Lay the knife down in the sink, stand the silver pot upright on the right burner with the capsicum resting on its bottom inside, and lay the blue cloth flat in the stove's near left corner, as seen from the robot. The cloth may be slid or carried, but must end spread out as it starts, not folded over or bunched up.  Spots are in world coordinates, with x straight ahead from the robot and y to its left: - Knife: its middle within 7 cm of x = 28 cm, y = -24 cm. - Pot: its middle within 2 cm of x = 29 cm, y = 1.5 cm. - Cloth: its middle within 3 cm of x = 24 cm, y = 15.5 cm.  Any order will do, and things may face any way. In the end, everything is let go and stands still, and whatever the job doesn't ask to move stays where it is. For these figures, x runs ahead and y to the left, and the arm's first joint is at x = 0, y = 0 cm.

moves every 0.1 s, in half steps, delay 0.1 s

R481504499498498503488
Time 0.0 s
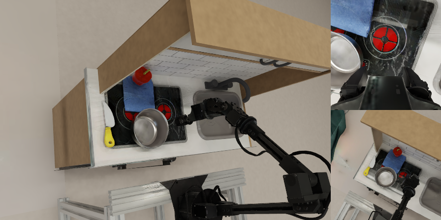C554 R622659292490600501407491464056

R462504495494496505488
R459504495494496505493
R468504497495498504500
R472504497495500504487
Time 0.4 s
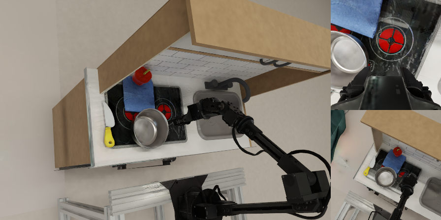C554 R619660292489599500408490462045

R472502497495500504487
R472502497495500504493
R474502499495500504500
R475502497495500504500
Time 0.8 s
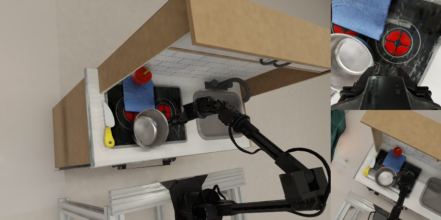C554 R615660292488599498409488461033

R475502497495500504500
R475502497495500504500
R480502498
R487500498
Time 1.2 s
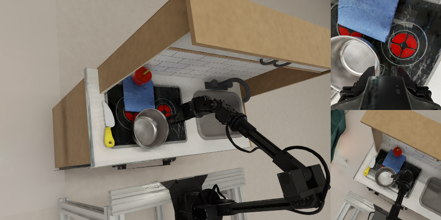C554 R613661291487599497409487460033

R490500497
R488498499
R490498500
R491500499
R494500498
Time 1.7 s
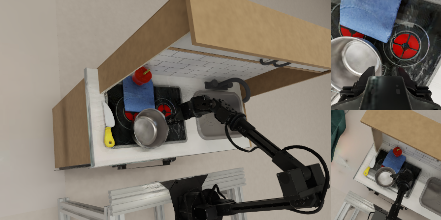C554 R612661291486599496409486461033

R496500499
hold
hold
hold
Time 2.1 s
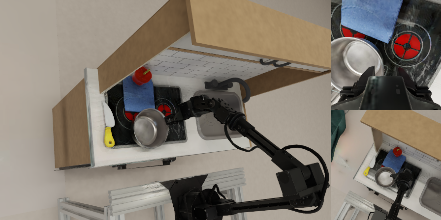C554 R611661291486599496409485461033

hold
R496520495
R495538494
R494550491
R495552487
R498532489
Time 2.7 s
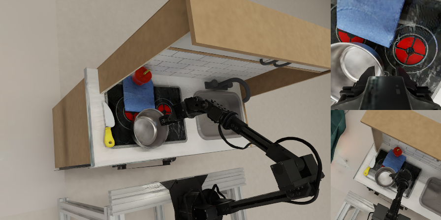C554 R610667291485599496408485463033

R500514493500496500468
R501504496500496500468
R502502497500498500481
R504504498501500498494
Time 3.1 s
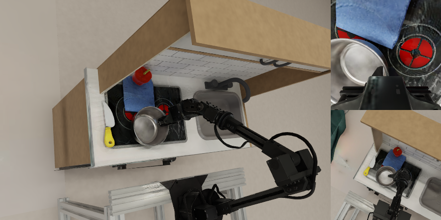C554 R609669290484599495409483461007

R504504498501500498494
R504504498501500498494
R503484500
R504466498
R501452498
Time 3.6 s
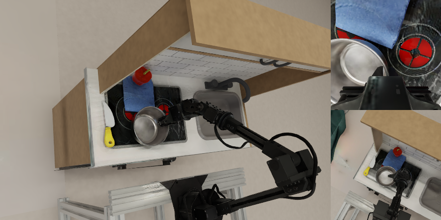C554 R609669290485599495409484461007

R499442502
R498460506
R499480504
R498486506
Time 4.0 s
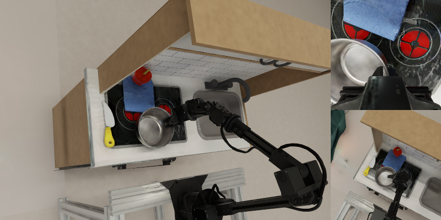C554 R609663289486599494409484461007

R498488506
R498488506
R498488506
R499490504
R499494502
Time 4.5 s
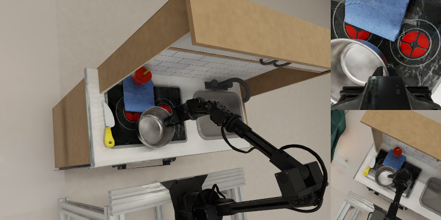C554 R609662289485599494409484461007

hold
hold
hold
R518502516
R537504531
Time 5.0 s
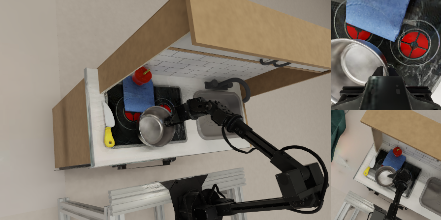C554 R609661290485599495409484461007

R553508543
R562514544
R562516544
R558516542
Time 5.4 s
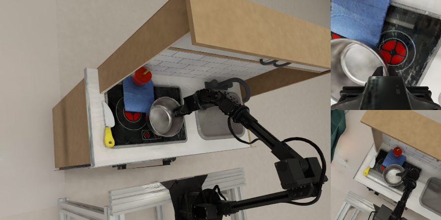C554 R618661298485599496410485460007

R552516537
R543518529
R535516523
R528514515
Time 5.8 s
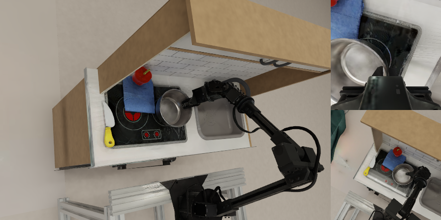C554 R627663306485599497409485461007

R519518508
R510524503
R509524501
R508522503
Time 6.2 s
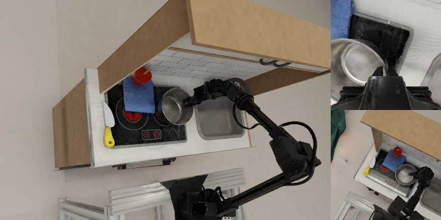C554 R629665307485599495409484461007

R509520504
R508522503
R506522505
R505516504500498500524
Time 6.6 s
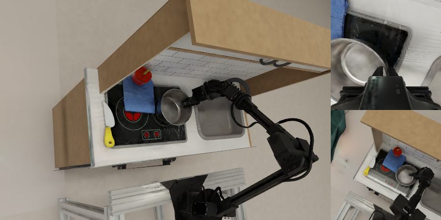C554 R630668308485599494409484461007

R504510501500498500524
R504508501500500500518
R503508500
R503508500
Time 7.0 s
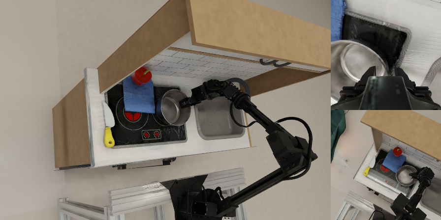C554 R630669308485599494409484461029

R503508500
R503506500
hold
hold
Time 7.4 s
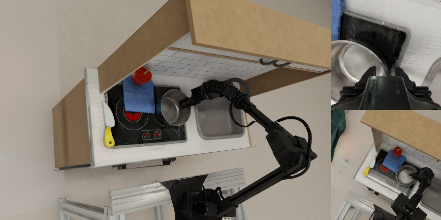C554 R631669308485599494409484461029

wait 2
R503478500
R504454501
R505420504
R506392509
R479412512511506498505
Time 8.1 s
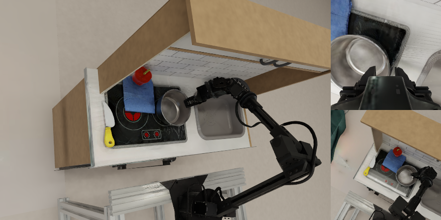C554 R631661308485599492410483460029

R451444514518512498505
R448468507516508499500
R435488505518506498507
R427506502521512498507
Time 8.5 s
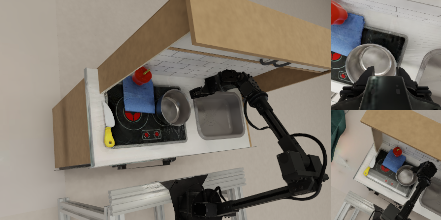C554 R626651312486599505407489466035

R427510499518508498500
R425510498518506498507
R426512501521510498506
R428512497518508498500
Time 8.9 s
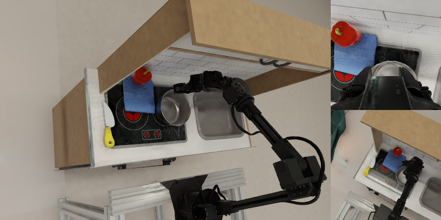C554 R613653314489597521403494475044

R431510497518506498507
R437510499517506500507
R444512496513504499500
R455512495510504497500
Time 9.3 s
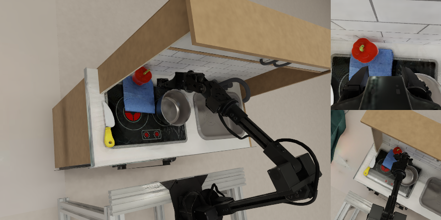C554 R601654316491593537402498481052

R470512491504502498500
R474510491503502500500
R477510494506504499500
R477508494
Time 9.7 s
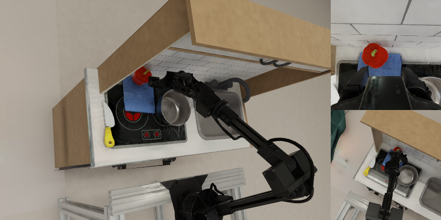C554 R595655317493590542401500485052

R479508492503500500500
R482508494
R480508493503502500500
R479506495504502498500
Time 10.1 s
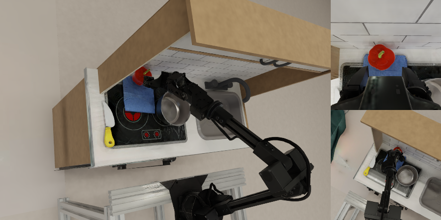C554 R592656317494589545401501487052

R484504496
R492504494
R495502496
R495502496
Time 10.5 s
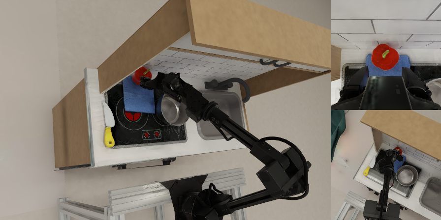C554 R591657316495589546401502487052

R498500496
R498500496
R497500498
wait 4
R504516501
R508534503
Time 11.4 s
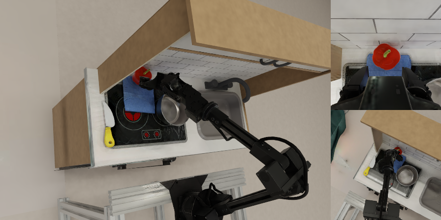C554 R590657316495588547401502487052

R507544510
R509546514
R505532523
R501516533
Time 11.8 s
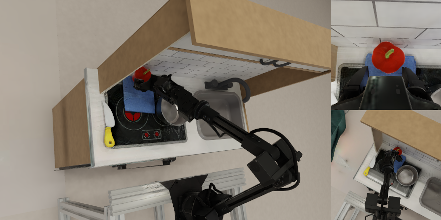C554 R589664317495589546401502484052

R501508540
R502508538
R504508522499502502494
R507504507498502499494
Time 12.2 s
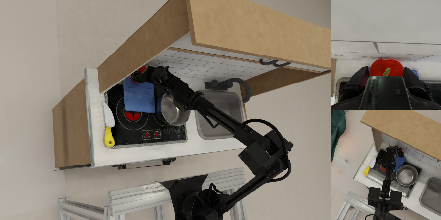C554 R588666324493588547401501484051

R508500503498502499488
R508500503498502499488
R508502503498502499488
R508502503498502499494
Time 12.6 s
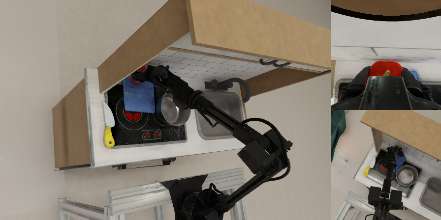C554 R588666324493588547401501484044

R506502502500502500494
R503482500500502500494
R504462495500502500504
R502450494
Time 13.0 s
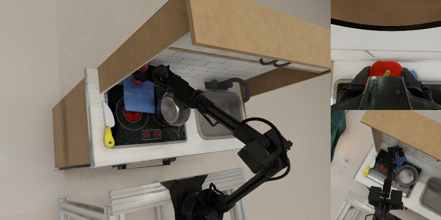C554 R589665324495589546401502485044

R500442497
R500462497
R498482499
R498492499
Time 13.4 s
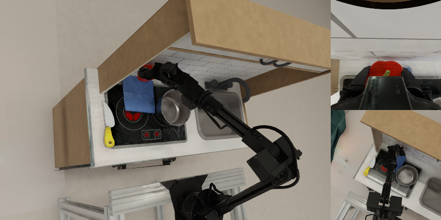C554 R589658324495589546401502485044

R498494499
R498494499
R498494499
R498494499
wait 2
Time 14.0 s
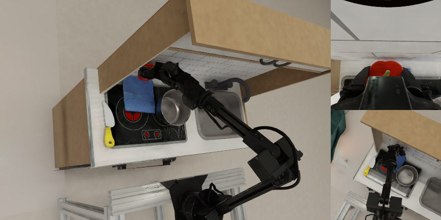C554 R589657324495588547401502485044

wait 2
R503476500500512500500
R507452497500526500500
R522446486504534501500
R538448478507536500500
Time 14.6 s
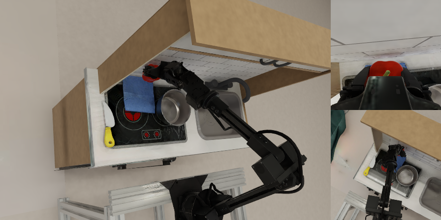C554 R592652323501589545400501500044

R552472466504538501500
R559494459503538500500
R540502472501522498500
R541504473501522498500
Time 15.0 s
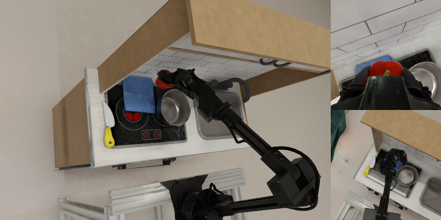C554 R600647317511588547403500524044

R556506466503534500500
R543506474500524500500
R543506474500524500500
R554510465501534498500
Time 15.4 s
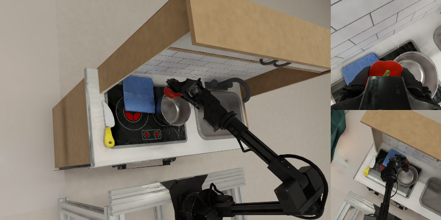C554 R607648311519587545409499540044

R543508474500524497500
R535524478501518498500
R539540476503520500500
R532534479498514499500
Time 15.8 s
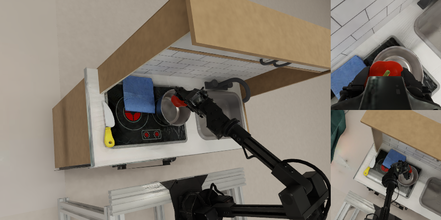C554 R616651306528587542417499556044

R517536490497506500500
R505544496
R506548492
R505538494
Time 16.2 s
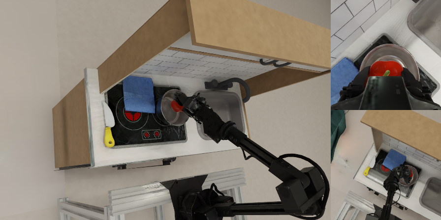C554 R619657305529586542420498560044

R504532495
R502528497
R502526497
R502524497
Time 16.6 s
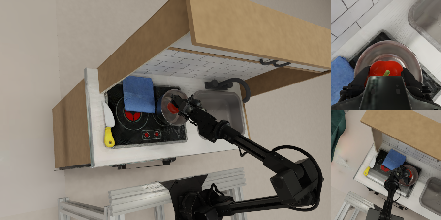C554 R619662305529586541420498560044

R504524495
R504524495
R501522496
R501518496497500500514
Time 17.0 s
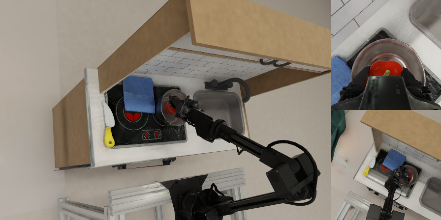C554 R619665305529586541420498560044

R501512496497500500512
R500508497497498500509
R500508497
R501508496
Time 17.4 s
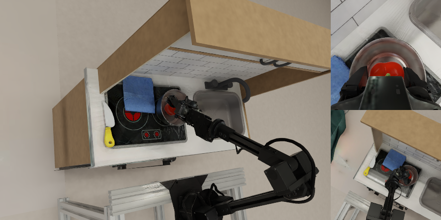C554 R619666305530586541420499560055

R501508496
R502506497
hold
hold
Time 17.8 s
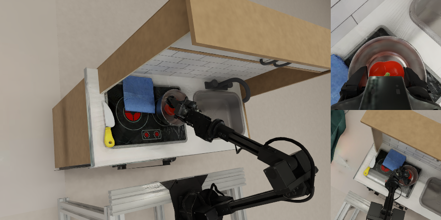C554 R619666304529587540420499560056

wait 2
R495480494
R489458487
R469448475499496502500
R451448469496490502500
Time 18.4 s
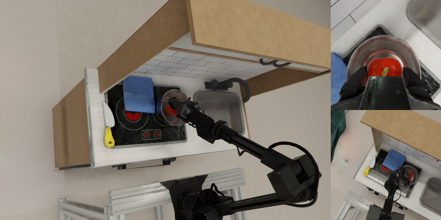C554 R619663302529588538420500560056

R434472462490476503500
R428494463487468505500
R455502477490480503500
R456506476489482502500
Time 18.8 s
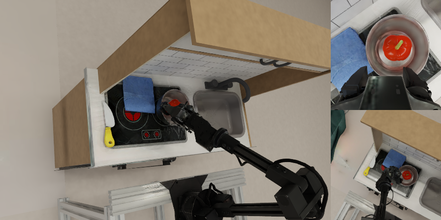C554 R608660296522591535412502548056

R443510469483474503500
R456506476489480502500
R455508477489480502496
R442512471483474503500
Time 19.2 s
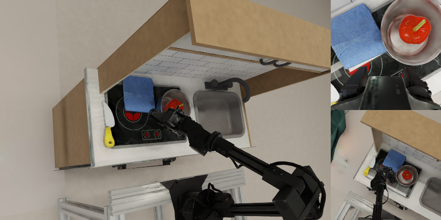C554 R601661291516594530407504535055

R454508479489480502500
R455510477489480502500
R443514469483474503500
R455510477489482502500
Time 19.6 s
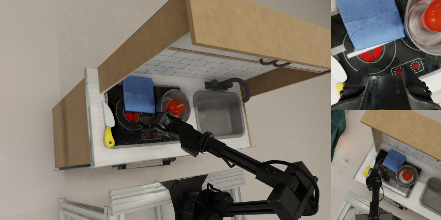C554 R592664286510597522402505521052

R453510476489480502500
R443512469485476504500
R454508475489480502500
R461508479490482500495
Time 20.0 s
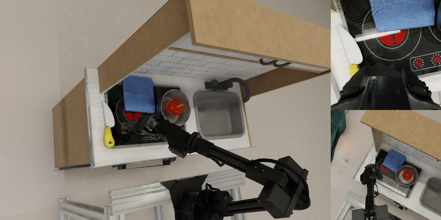C554 R583667281505599515400504506052

R461508479489482502495
R459508478489482502500
R467506481489486502500
R472504485492488501500
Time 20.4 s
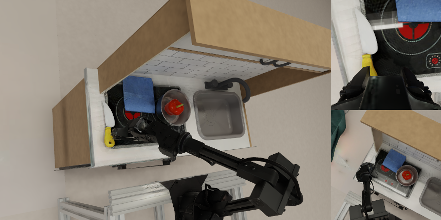C554 R577669278503600509400503495048

R475502487494490501500
R478502486494492501500
R479500488494492501500
R481502489494492501500
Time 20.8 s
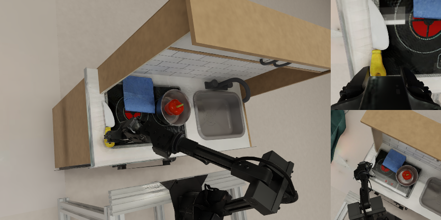C554 R573670276502600505401502489048

R481502489496492502500
R483500490497494500500
R487498493
R491496496
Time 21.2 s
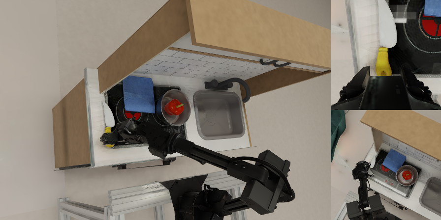C554 R571670274501600503401501486048

R494498495
R494498495
R494498495
R492496497
R494496498
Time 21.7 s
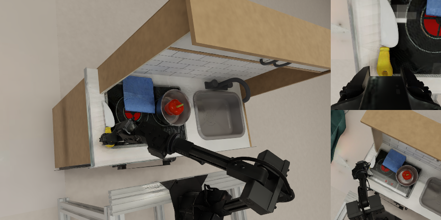C554 R570670274501600503401501485048

hold
hold
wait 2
R500518503
R501534506
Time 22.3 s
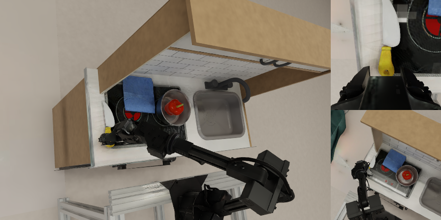C554 R570670274501600502401502485048

R501544506
R501544508
R501526506499500502494
R498518506500500503494
